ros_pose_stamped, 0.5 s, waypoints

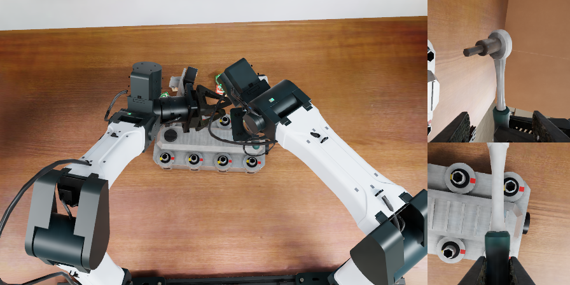R 337 -60 180, 31 -1 -95, 6 -100 3, 17. L 385 5 181, 15 -95 -27, 15 -25 96, 42. Camera 34 25 892, 35 0 -94, -3 -100 -1
right_pose: {position: {x: 0.3370, y: -0.0597, z: 0.1805}, orientation: {x: 0.987, y: 0.034, z: 0.157, w: 0.011}}
right_gripper: {position: 0.0174}
left_pose: {position: {x: 0.3852, y: 0.0047, z: 0.1813}, orientation: {x: 0.789, y: 0.104, z: 0.015, w: 0.605}}
left_gripper: {position: 0.0418}

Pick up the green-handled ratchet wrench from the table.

right_pose: {position: {x: 0.3408, y: -0.0621, z: 0.1904}, orientation: {x: 0.985, y: 0.029, z: 0.170, w: 0.014}}
right_gripper: {position: 0.0000}
left_pose: {position: {x: 0.3887, y: 0.0003, z: 0.1905}, orientation: {x: 0.783, y: 0.092, z: 0.011, w: 0.615}}
left_gripper: {position: 0.0420}
